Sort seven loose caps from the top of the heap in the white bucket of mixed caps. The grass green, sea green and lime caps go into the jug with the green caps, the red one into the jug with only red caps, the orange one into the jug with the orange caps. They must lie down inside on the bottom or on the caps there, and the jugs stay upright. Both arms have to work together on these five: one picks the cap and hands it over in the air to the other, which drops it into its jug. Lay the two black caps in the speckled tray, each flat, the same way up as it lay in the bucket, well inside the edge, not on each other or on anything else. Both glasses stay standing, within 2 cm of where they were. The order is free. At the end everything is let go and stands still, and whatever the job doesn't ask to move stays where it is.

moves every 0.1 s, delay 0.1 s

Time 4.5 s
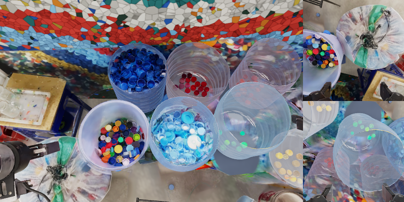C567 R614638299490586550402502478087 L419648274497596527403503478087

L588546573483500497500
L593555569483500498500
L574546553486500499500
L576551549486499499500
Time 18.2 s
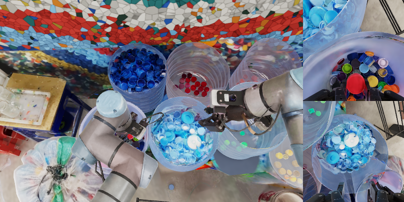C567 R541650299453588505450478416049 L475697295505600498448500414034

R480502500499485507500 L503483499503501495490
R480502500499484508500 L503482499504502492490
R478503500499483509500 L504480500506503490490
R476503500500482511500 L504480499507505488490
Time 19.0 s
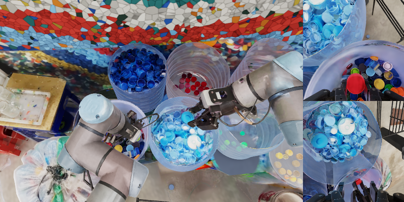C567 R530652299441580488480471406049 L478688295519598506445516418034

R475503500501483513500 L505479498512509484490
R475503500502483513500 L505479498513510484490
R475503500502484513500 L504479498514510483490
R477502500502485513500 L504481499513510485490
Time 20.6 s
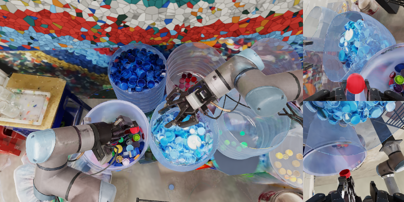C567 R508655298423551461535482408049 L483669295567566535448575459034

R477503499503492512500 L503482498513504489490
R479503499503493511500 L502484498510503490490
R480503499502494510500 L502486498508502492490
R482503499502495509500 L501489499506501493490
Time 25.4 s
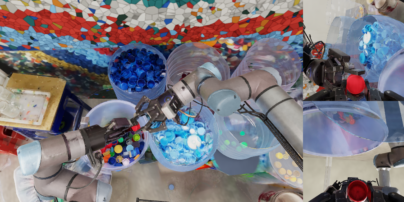C567 R483661293419531450552500415036 L485659295578545542461589476034

R500501499500500500465
R500501499500500500465
R500501499500500500465
hold
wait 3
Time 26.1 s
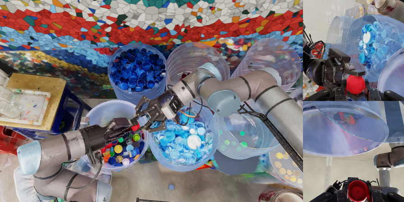C567 R483661293419531450552500415034 L485659295578546543461589476034

L500499499500500500517
L500499499500500500517
L495497497500500500517
L491494495500500500517
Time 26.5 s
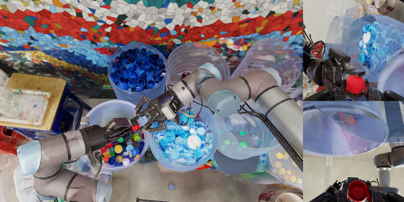C567 R483661293419531450552500415034 L485659295578546543461589476037

L487493493500500500511
L484492492
R506500504 L485500493498501502500
R510500508 L486508495497501505500
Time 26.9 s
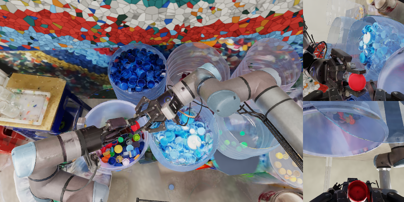C567 R483662293419531450552500415034 L482657294578545543461589476051

R515500511 L487515497495501507500
R517499515 L488520498494501509500
R519500516500500499490 L488522499493501510500
R519500517 L488523499493501511500
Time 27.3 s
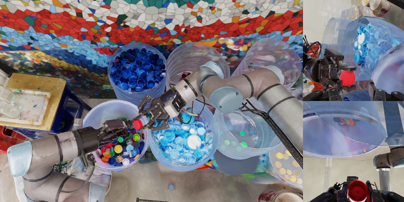C567 R486662295419531450552500415034 L479660292576551540457586473051

R515500513 L491517499494501509500
R515500513501500497490 L491517499495502511487
R516500514502500496490 L491518499495503512487
R517500515503500495490 L490520499495505514487
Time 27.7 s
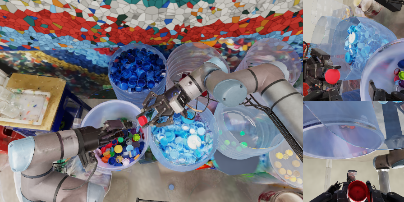C567 R490662298419532450553500415034 L477665292572559536449581469051

R516500515503500495490 L491519498496505514490
R517500515504500493490 L490520498496507516500
R517500516505500492490 L490521498497509517500
R517501516506500491490 L490520498497510518500
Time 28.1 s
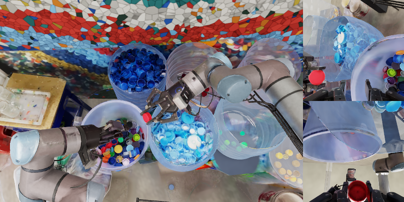C567 R494662301421537451553499415034 L475670292566569531439573468038

R518500517506500490490 L490521497498512519500
R519499517507500489490 L490522497498513520500
R517499515507500490490 L490521497498513518500
R518499516507501489490 L490521497497514518500
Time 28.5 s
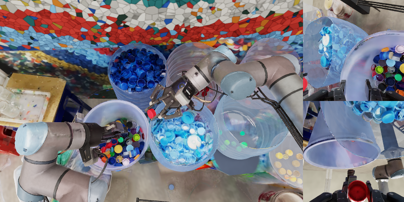C567 R498663305425545452553499415034 L472675291557579523426562473038

R518499516508501488490 L490522497497515519500
R517499515507501489490 L491520498497514517500
R517499515508500488490 L490520498497516517500
R518499516508500488490 L490521498497517518500
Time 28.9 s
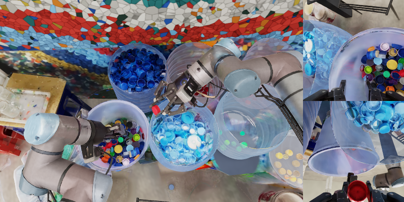C567 R502663308429555456553499415034 L470679291547587515415549481038

R516498514507500489490 L491518498497516515500
R516498515508500488490 L491519497496517516500
R517498515508500487490 L490520497495518516500
R515499514507500489490 L492518497496516514500
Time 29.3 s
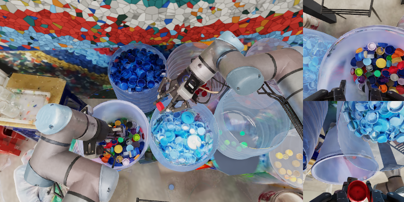C567 R506663312435564459553499415034 L468684290536593507407536492038

R515499514508500487490 L491519497495517514500
R516499515509500487490 L491520497495518514500
R515499513508500487490 L492518498495517513500
R516499514509500486490 L491520497494517513500
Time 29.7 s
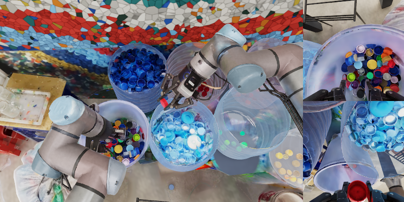C567 R510663315443573464553499415034 L466688289525597499403525505038

R517499515509500485490 L491520497494518513500
R516499515509500486490 L491520497494517512500
R517499516509500485490 L491521497494517512500
R518500516510501484490 L490522497494517511500
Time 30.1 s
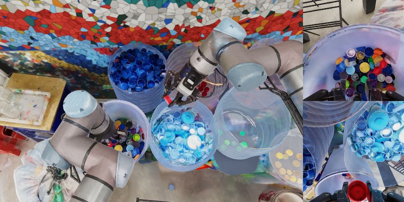C567 R514663318452582469553499415034 L464693288514599491403515518038

R519500517510501484490 L490522497494518511500
R515501514508500487490 L492518498495514509500
R515500514509500486490 L492518498495513508500
R515501515509500486490 L492519498495512508500
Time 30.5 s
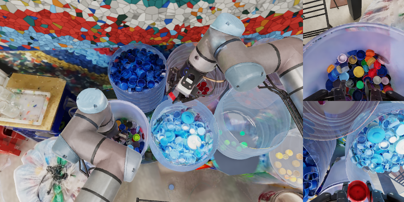C567 R518664322463590476553499415034 L462698288504599485405508531038

R517501516510500484490 L492521497495512508500
R514501514508500486490 L493518497495510507500
R515501515509500486490 L493519497495508506500
R516501515509500485490 L493520497496507506500
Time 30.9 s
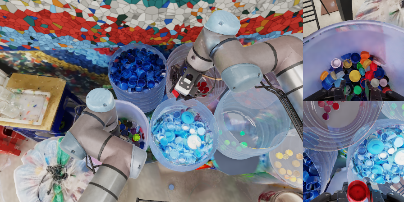C567 R522664325474595483553500415034 L460702287496598481408504539038

R517501517510500484490 L492521497496505506500
R515501514508500486490 L493519497497504505500
R515501515508500486490 L493520496497503504500
R516501515509500486490 L493521496498502503500
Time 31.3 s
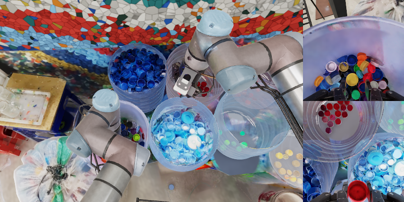C567 R526665329486599491553499415034 L458707287491597478410501543038

R517501516509500485490 L493523496
R515501515509500486490 L494521497
R516502515509500486490 L494522496
R516502516509500486490 L493522496
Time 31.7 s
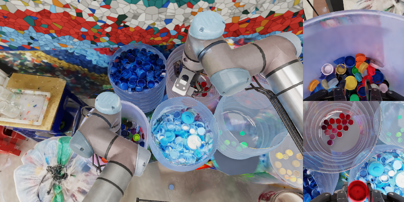C567 R530665332498600498553499415034 L457711286489597477411500545038

R518503517509500485490 L493524496
R516503515508500486490 L493522496
R517504515508500486490 L494521496
R517504515508500486490 L495520496
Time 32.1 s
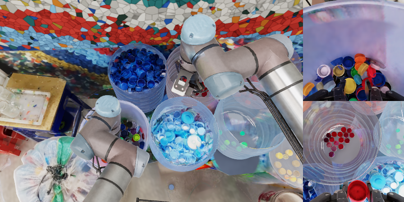C567 R534665336510599506553500415034 L456716285489597477411500545038

R518505516509500485490 L495519496
R515504514507500488490 L496516496
R515505514507500488490 L497512497
R515506514507500488490 L497508498
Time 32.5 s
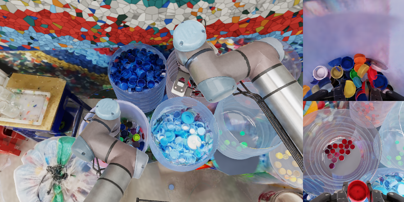C567 R538666339521597513553500415034 L455720284489597477411500545038

R516506515508500487490 L498505498
R517507515508500487490 L498503499
R515506513507500489490 L498502499
R515507513506500490490
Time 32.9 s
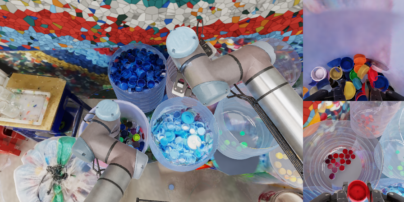C567 R542667343531593519553500415034 L455722284489597477411500545038

R514509513506500490490
R514510513505500491490
R513510512505500491490
R513510512505500492490
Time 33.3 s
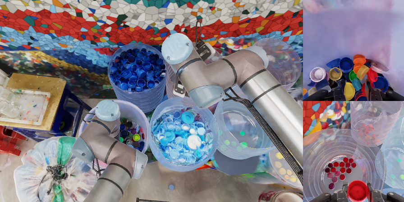C567 R545669346538589524553500415034 L454722284489597477411500545038

R512509511504501492490
R511509510504501493490
R510508509504500494490
R508508507503500495490
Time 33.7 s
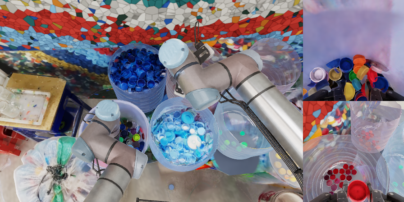C567 R548671349544586527553500415034 L454722284488597477411500545038

R506508506502500497490
R505508505
R504508505
R504508504501500499490
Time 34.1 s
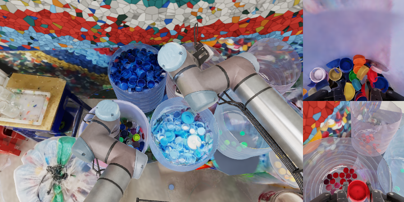C567 R550673350547584529553500415034 L454722284488597477411500545038

R505507504
R504507504
R504506504
R503506504500500499490
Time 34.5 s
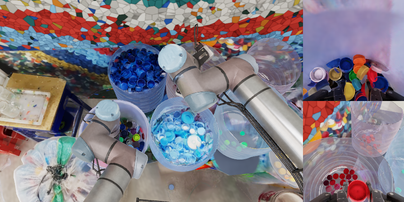C567 R551674351547583530553500415034 L454722284488597477411500545038

R503505503
R503505503
R503505503
R503505503
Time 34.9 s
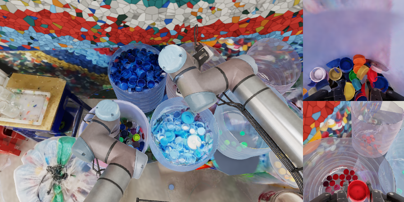C567 R551675352548583530553500415034 L454722284488597477411500545038

R503505502
R503505502500500499490
R503504502
R502504503
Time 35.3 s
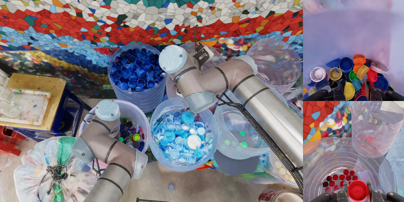C567 R552676352548583530553500415034 L454722284489597477411500545038

R502504503
R502504503
R502504502
R502503502
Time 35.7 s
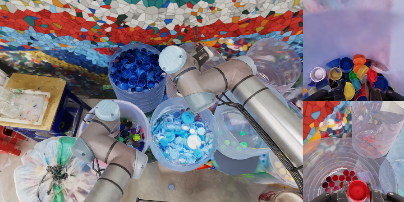C567 R552677352548582530553500415034 L454722284489597477411500545038

R502503501
R501502501
R501502501
hold
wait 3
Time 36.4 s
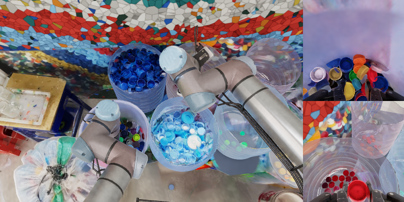C567 R553678353548582530553500415034 L454722284489597477411500545038

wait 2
R500499500501500500515 L499504497
R500499500501500500516 L498508495
R500499500501500500515 L497512493
R500499500500500500515 L496514491
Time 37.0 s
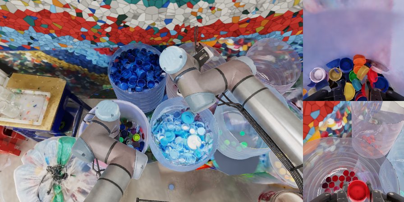C567 R553678353548582530553500415034 L454722284489597477411500545038

R499498499500500500515 L496514492
R499498499 L497513494
R497495497 L497513495
R494491496 L498513496
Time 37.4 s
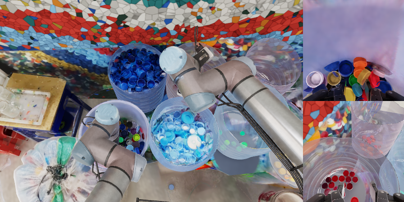C567 R553678353549582530553500415049 L453726282489597477411500545038

R492488494 L498513496
R491487493499500501500 L498514496
R490486492498500502500 L498513497
R489486491497500504500 L498512497
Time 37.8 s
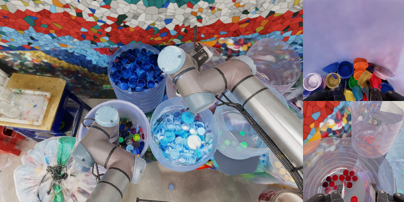C567 R551676351548582530553500415049 L453728281489597477411500545038

R488487491496500505500 L498511497
R487487490495500506500 L498511497
R486488490494499507500 L498509498
R486489489493499508500 L499507498
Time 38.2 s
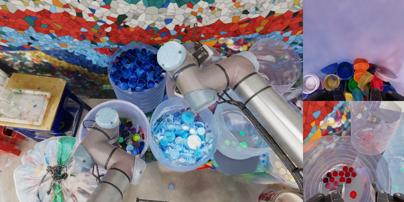C567 R549672349546585527553499415049 L453731280489597477411500545038

R486489489492499509500 L499505499499499501462
R486490489492499509500 L499503499499499501462
R487490489492499510500 L499502499499500501462
R486490489492499510500
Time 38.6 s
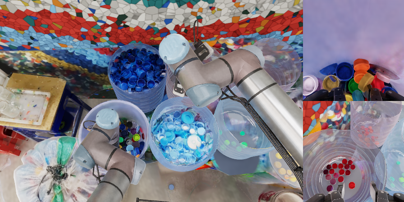C567 R545670346539589522554497416049 L452732280488597477410500544033

R486491489491499510500 L500501500500500500471
R486491488491499511500 L500500500500500500471
R486492488490499511500 L500494500500500500471
R485493488490499512500 L500488500
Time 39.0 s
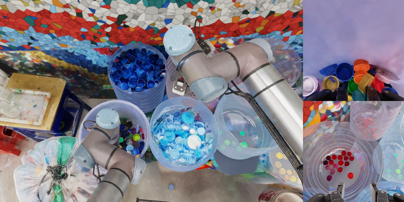C567 R542668343532594516555495416049 L452732280488596476410500544028

R485493488490499512500 L500482500
R485494488490499512500 L500477501
R487496490491500510500 L501479501
R487497490491500511500 L502478502
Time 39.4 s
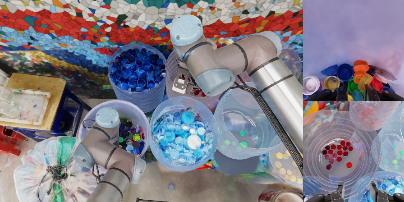C567 R538665340522597508556494417049 L452729280488596476410500544028

R487497490491499511500 L503478503
R486497490490499512500 L504476504
R485497489489499513500 L505476505
R484497489489499514500 L506475506
